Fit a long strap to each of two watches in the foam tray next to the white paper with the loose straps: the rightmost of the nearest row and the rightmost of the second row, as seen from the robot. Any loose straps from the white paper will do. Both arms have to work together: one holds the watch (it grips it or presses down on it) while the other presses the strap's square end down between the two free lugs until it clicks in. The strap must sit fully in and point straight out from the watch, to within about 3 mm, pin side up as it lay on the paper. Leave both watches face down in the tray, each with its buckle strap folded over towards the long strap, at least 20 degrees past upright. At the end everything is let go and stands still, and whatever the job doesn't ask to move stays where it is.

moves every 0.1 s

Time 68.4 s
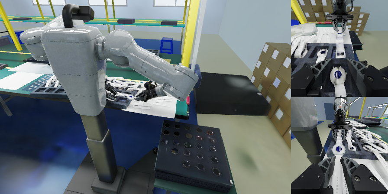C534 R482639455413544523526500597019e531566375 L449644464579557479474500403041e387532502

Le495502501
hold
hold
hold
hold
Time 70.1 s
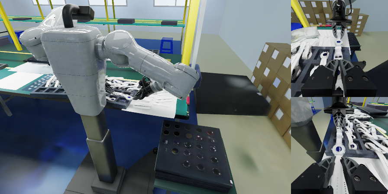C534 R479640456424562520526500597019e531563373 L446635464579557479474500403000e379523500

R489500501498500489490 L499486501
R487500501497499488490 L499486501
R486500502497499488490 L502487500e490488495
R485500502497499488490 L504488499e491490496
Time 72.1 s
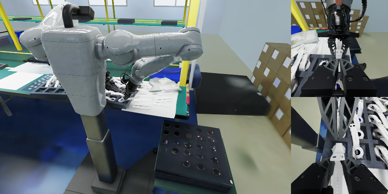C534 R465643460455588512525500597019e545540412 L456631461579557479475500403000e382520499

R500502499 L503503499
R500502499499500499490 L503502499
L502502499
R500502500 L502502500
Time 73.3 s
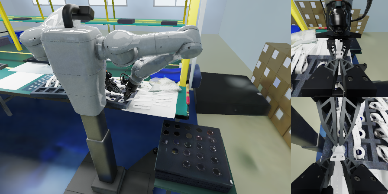C534 R465645460456589511525500597019e544540415 L458633461579557479475500403000e384523500

L502502500
L502502500
hold
Le505498499
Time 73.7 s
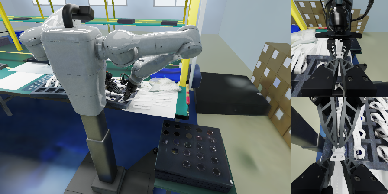C534 R465645460456589511525500597019e544540416 L459634460579557479475500403000e385524500

Le505498498
hold
hold
hold
R500500500500500499516 L497499501
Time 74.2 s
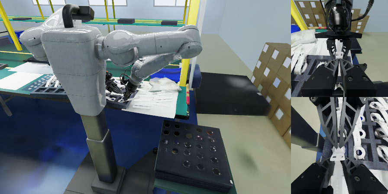C534 R465645460456589512525500597020e544540415 L459634461579557479474500403000e386523499

R500500500500500499516 L494498501
R503496498501500502513 L492498501
R506491498501500505500 L492499502
R507488501502502507500 L492499503
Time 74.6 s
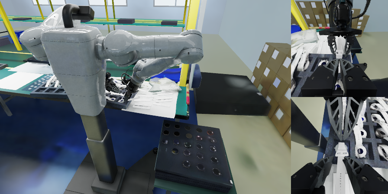C534 R467643457453588510522501597033e544545405 L456633462579557479475500403000e384522499

R507487505504502507500e481558421 L493499503
R506486507504505508500 L494500504500499502540
R510489501502503506500 L495500505501499504540
R510491500500502503500 L497500506501498507540
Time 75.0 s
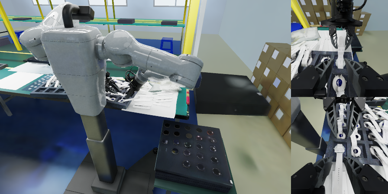C534 R469638458445582514524500597033e538559384 L454633464578560481476500403030e383520499

R512492502 L498499506501497508520
R512496506500499501500 L500498504501498507507
R513499508501497502500 L500499505501499506500
R514501510501496501500 L500499505501499506500
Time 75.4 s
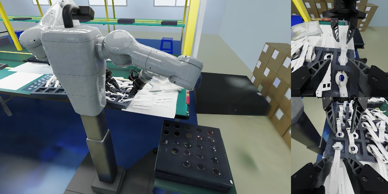C534 R473637459443581513522500597033e537559382 L453634467571568485480499402050e384515496

R514501511501497501500 L499499506501498506500
R513502510500497501500 L499499505501498506500
R513502510500497501500 L499499506501498506500
R513503510500496501500 L500499506501498506500
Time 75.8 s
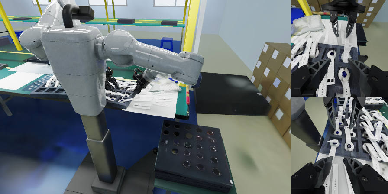C534 R478637463440579510517500599033e540557387 L452634470565575489484499401050e385511494

R512503509500496501500 L500499505501498505500
R509502506 L501499503501500503500
R508502505500498500500 L501500503501500503500
R507502506500497501500 L500500504501499504500
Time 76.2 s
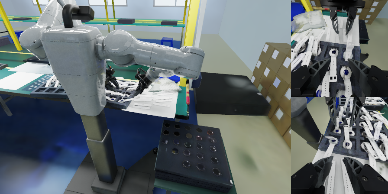C534 R481638466438578507512500599033e542553393 L451634473559580491487499401050e386508492

R508502507500497501500 L500499504501499504500
R508503506500497501500 L501499504500499503500
R508503505500496501500 L501500503500499503500
R508503504500496501500 L501500503501499503500
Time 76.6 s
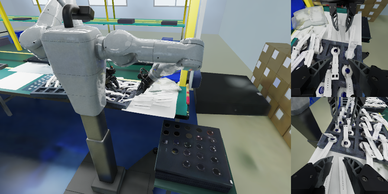C534 R484638468436576504506500600033e544547401 L451634474555583493489499401050e387506491

R507503503 L501499502501499503500
R505504502499498501500 L500499503
R504504502499497501500e501487520 L500500502500500502500
R506505501499497500500 L500500502500499503500
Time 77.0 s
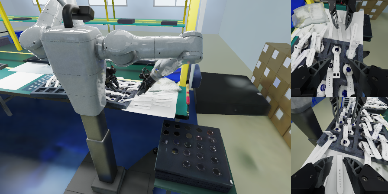C534 R486639470434575502502500600033e545543408 L451634476552585494491499400050e387505490

R504504501500497501500 L501499502
R503504501 L501499501501500501500
R503503502499498500500 L500500501
R503502502 L501500501500500501500
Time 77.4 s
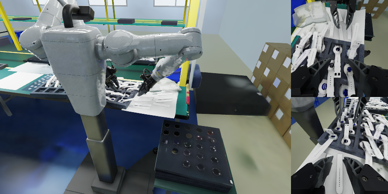C534 R487640470433574499499500600033e545541412 L451634476551586496492500400050e388505490

R503503502 L500500501500500502500
R501503501 L501500501
R500503501 L501500500500500501500
R501503502 L500500500
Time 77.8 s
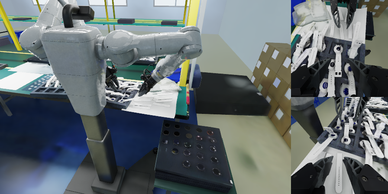C534 R487641470433574499498500600033e545540414 L450635477549587496492500400050e388504489

R501503501 L501500500500500501500
R501502501 L501500501
R501502501 L500500501500499502500
R501503502 L499500502
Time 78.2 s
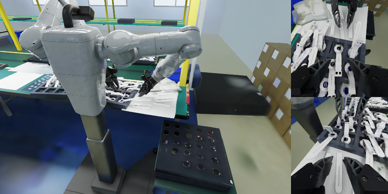C534 R488642470433575499498500600033e545540415 L450635478547588496493500400050e389504489

R501503502
R501503501 L500500502501500502500
R500502501
hold
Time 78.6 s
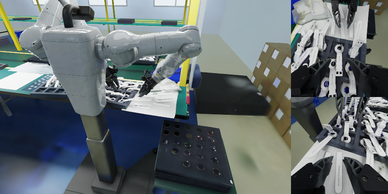C534 R488643470433575499498501600033e544540416 L450635478546589497493500400050e389503488

hold
hold
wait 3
R498504501500500500505 L501504500500500499484
R496508501500500500505 L503508500500500499484
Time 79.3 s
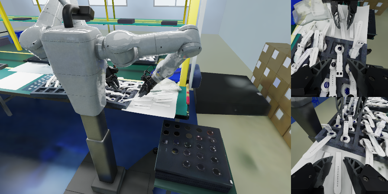C534 R487644471433575499499500600037e544539418 L451635478546589497493501400040e390504489

R495508499 L501510499499500499491
R495508498 L501509499
R496507499 L501509500
R496507499 L502508499
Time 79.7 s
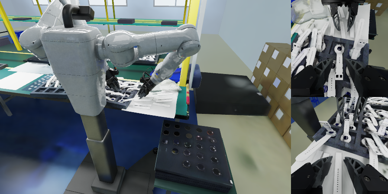C534 R485647471433575499499500600038e544539421 L452639478547588497493500400035e392507491

R496505499 L501507500
R497505499 L500507500
R497505500 L500506500
R497505500 L501506499500500499500
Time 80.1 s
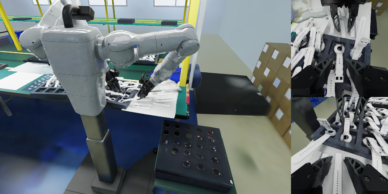C534 R484649471433575499499500600038e543540424 L453641478548588497493500400035e393509491

R497504499 L501505499
R498503499 L500505499
R498503499e498495509 L500504500
R498502500e497494510 L500504500
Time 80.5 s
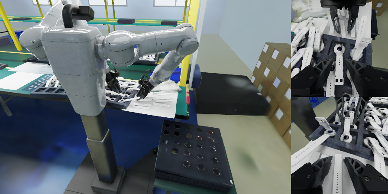C534 R483650471433574499499500600038e543539426 L453642478548588497493500400035e394511492

R500502499 L500504500
R500502500 L500503500
R499503499 L499503500
R499503499 L499503500
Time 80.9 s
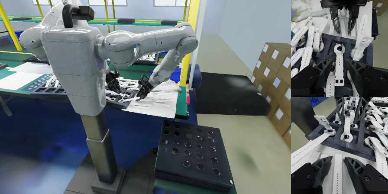C534 R483651471433575499499500600038e542539428 L453643478548588497493500400035e394512493

R499502499 L500504499
R499502500e497496509 L500504499
R498502500e497495510 L500504499
R500503499 L500503500
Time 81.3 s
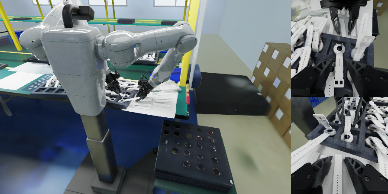C534 R482652471433575499499500600038e542538431 L453644478548588497493500400035e395513493

R500502500 L500503500
R499503499 L500503500
R498502499 L499503500
L499502500
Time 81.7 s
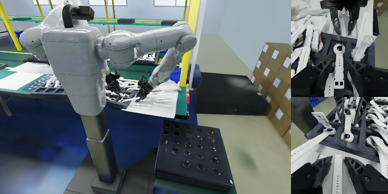C534 R482653471433575499499500600038e541538432 L454645478548588497493500400035e395514493

Re498497505
Re498497505
hold
hold
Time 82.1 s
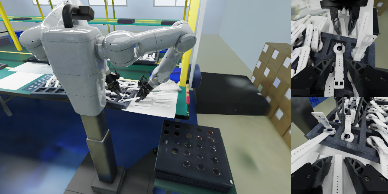C534 R482653471433575499499501600038e541537433 L453645478548588497493500400035e395514493

hold
R500500500501500501462 L500500500500500500466
R500500499500500501462 L500500500500500500466
R501501499500501500477 L500500500500500500480
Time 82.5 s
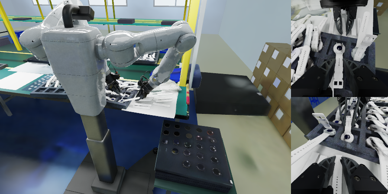C534 R482653471433574499498500600019e541537433 L453645478548588497493500400020e395514493

R501501500500501499482 L500500500500500500482
R501501500500500500482 L500500500500500500482
R501501500500500500482 L500500500500500500482
R502496500 L500494500499501494490
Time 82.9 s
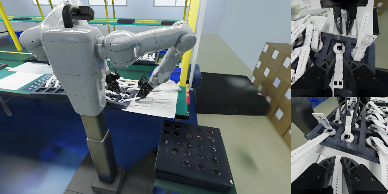C534 R482653471433574499499500600019e541537432 L454645478550587496492500400020e394514494

R502490500 L499489501498503488490
R501486502500502500490 L495488501498503487490
R501485504500505499490 L495488501498502487490
R501485504501507499490 L498488501498503487490
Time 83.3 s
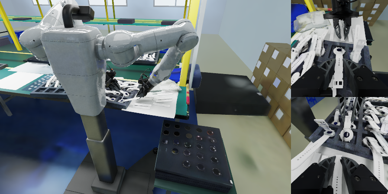C534 R483649471435576502504501600019e542535427 L454639478566575491487500401020e387515496

R500484504501508499490 L501490503498504487490
R500485504500508499490 L505496504498505492490
R499485504501508499490 L507500504499505498490
R499488504501507499490 L509500503500505499490
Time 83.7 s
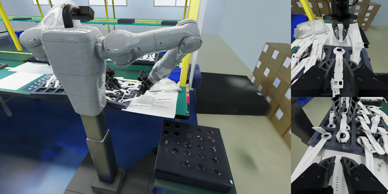C534 R484644472438578509516501599019e544534417 L456638479572568485480500402020e385517497

R498489503501507500490 L509500502500505499490
R499490504500508499490 L508501502500505499490
R498490503500507499490 L508501502500505498490
R498491504501506500490 L507501501500504498490
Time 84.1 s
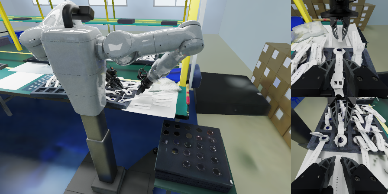C534 R484641473441579514525502597019e544535411 L458638480571567480474500404020e386519498

R497493504501503500490 L506502500
R496495503 L505503499
R495495503501501500490 L504503499
R496496503 L504503500500501500490
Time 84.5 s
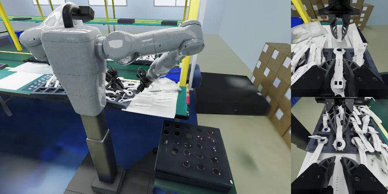C534 R483640474442579517529501596019e544534410 L460639480572567479472500404020e387520498

R496496501 L504503500
R497497502 L503502499
R497497502 L502501499
R498498501 L502502500
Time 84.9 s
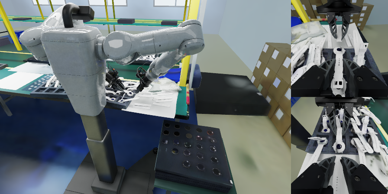C534 R483639474442579517529500596019e544534410 L461640480571567479471500404020e388521498

R498499500 L502502500
R498499500 L502502499
R498499500 L502502499
L502502499
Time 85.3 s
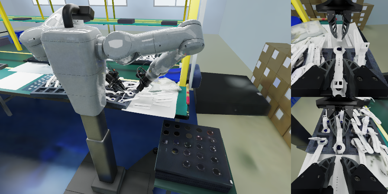C534 R482639474442579517529500596019e544534410 L461641480571567479471500404020e389522499

L502502499
L503502499
L502502499
L502502499
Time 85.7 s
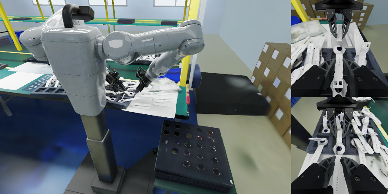C534 R482639474441579517529500596019e544534410 L462642480571567479471500404020e389523499

L502502499
L502501500
hold
hold
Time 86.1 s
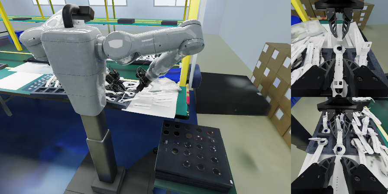C534 R482639474441579517529500596019e544534410 L462643480571567479471501404020e389524499

hold
hold
L500500499499500500535
L500500499499500500535
L500500500500500500528
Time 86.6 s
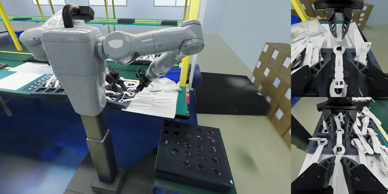C534 R482639474441579517529500596019e544534410 L462643480571567478471500404049e389524499

L500500501500500500508
hold
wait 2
L505501498
L509502497
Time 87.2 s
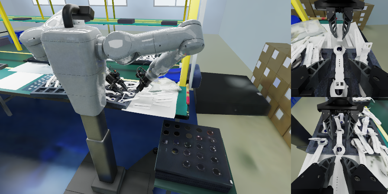C534 R482639474441579517529500596019e544534410 L464643479571567478471500404053e390524499

L508501497
L507501498
L508502498
L509502497
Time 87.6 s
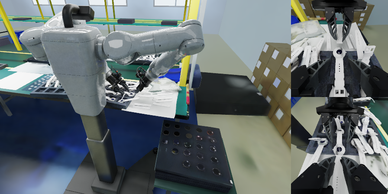C534 R482639474441579517529500596019e544534410 L467644479571567478471500404053e392525499

L506501498e509499497
L505501499e510498497
L505501500
L505501499
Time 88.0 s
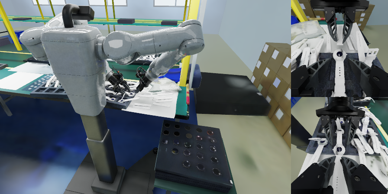C534 R482639474441579517529500596019e544534410 L469644478571567478471500404053e395526498

L505501498
L505501498
L504501499
L504501499
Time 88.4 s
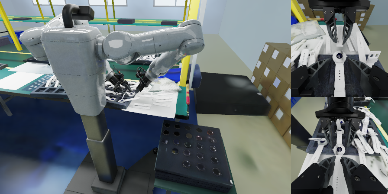C534 R482639474441579517529500596019e544534410 L470644478571567478471500404053e396526498

L504501499e509499497
L504501498e510498496
L502502499
L502501500
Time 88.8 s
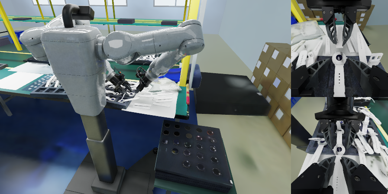C534 R482639474441579517529500596019e544534410 L472645477571567478471500404053e398526497

L502501500
L502501499
L503501499
L503501499
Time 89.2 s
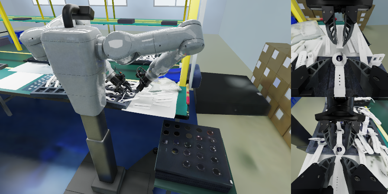C534 R482639474441579517529500596019e544534410 L473645477571567478471500404053e399526497

L503501499
L503501499
L503501499
L503501499
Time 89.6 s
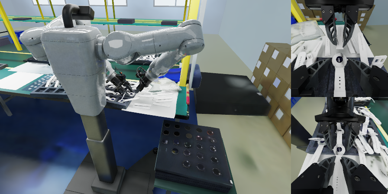C534 R482639474441579517529500596019e544534410 L474645477571567478471500404053e399527497

L502501499500500500460
L501500500500500500460
L500500500500500500460
L500500500500500500460
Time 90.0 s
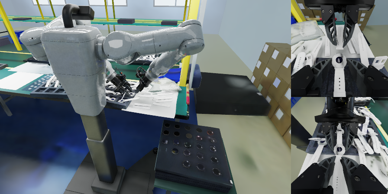C534 R482639474441579517529500596019e544534410 L474645477571567478471500404042e400527497

L500500500501500500460
hold
hold
hold
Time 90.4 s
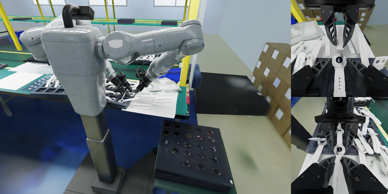C534 R482639474441579517529500596019e544534410 L474645477571567479471500404042e400527497

hold
R500501501
R499503502500498501490
R501505501
R502506501
